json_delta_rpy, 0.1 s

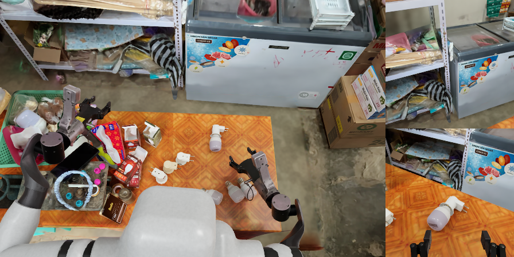R 391 -202 150, 83 42 -35, 46 -89 3, 71. L 513 311 301, 86 -29 -42, -33 -94 -4, 55. Camera -26 -31 1240, 43 1 -90, 3 -100 0

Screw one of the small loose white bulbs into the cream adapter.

{"right": {"position": {"x": -3.6, "y": 1.8, "z": -1.3}, "rotation": {"roll": -0.1, "pitch": -0.1, "yaw": 0.8}}, "left": {"position": {"x": 4.2, "y": -12.9, "z": -1.5}, "rotation": {"roll": 2.1, "pitch": -0.1, "yaw": -1.3}, "grip": 0.76}}
